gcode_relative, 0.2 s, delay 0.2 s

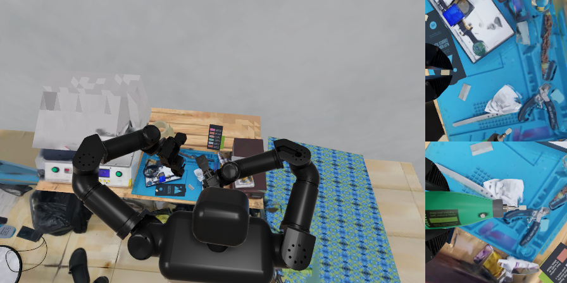R 325 31 78, 31 1 -95, 51 -84 16, 48. L 348 200 111, -7 -13 -99, -27 -95 15, 7. Camera -111 25 1190, 52 2 -85, 8 -100 3

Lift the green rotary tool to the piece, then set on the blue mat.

T1 G91 G1 X1.6 Y2.4 Z-3.0 A1.7 B3.3 C-5.3 S2.3
T2 G91 G1 X-11.1 Y21.3 Z-8.0 A3.0 B-1.1 C5.6 S0.0
